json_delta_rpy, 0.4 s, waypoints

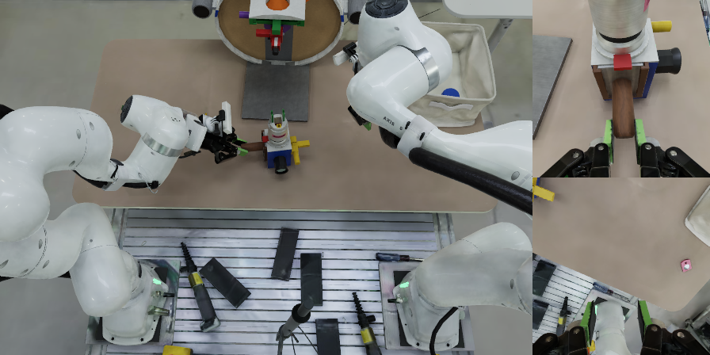R 317 -213 279, 0 -15 -99, 54 -83 13, 47. L 351 109 70, 8 -74 -67, -99 -11 -1, 24. Camera -245 18 1165, 42 2 -91, 2 -100 -1

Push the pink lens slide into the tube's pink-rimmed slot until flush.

{"right": {"position": {"x": 4.6, "y": -39.4, "z": -16.8}, "rotation": {"roll": -0.8, "pitch": -2.9, "yaw": -24.9}, "grip": 0.55}, "left": {"position": {"x": -0.2, "y": -0.1, "z": 0.1}, "grip": 0.00}}
